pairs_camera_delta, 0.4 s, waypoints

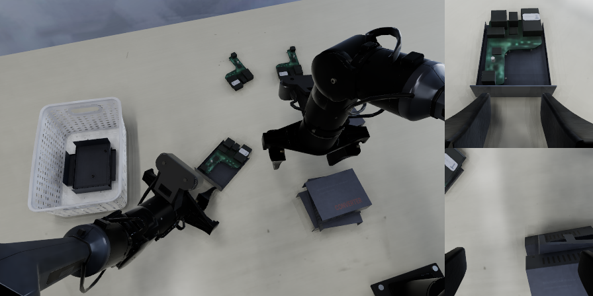R 142 19 566, -3 50 86, 100 -6 7, 92. L -41 74 636, 51 -26 82, 77 56 -30, 40. Camera 620, 0 -47 -88

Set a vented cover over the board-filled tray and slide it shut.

R: position x=+49 y=+16 z=-26 rotation rx=+0.8 ry=+27.2 rz=+45.7 grip=+1 | L: position x=-2 y=-1 z=+2 rotation rx=+0.2 ry=-0.3 rz=-0.4 grip=-1
